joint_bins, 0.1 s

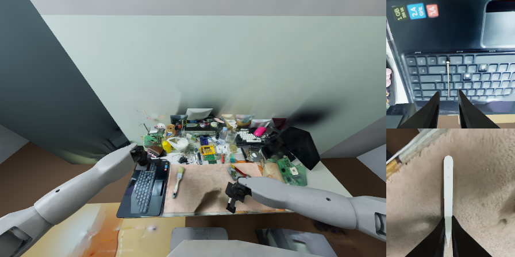R joints -39 -57 88 114 43 -7 66, 324 -186 16, 0 0 -100, 50 86 0, 8. L joints 17 61 -40 -103 -26 28 76, 463 357 97, 0 -1 -100, -100 4 0, 24. Torso joints -205. Base. Camera 157 59 801, 69 0 -72, 0 -100 0

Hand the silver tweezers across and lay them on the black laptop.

128 128 128 128 128 128 128 0 128 128 129 128 133 127 127 69 128 128 128 128
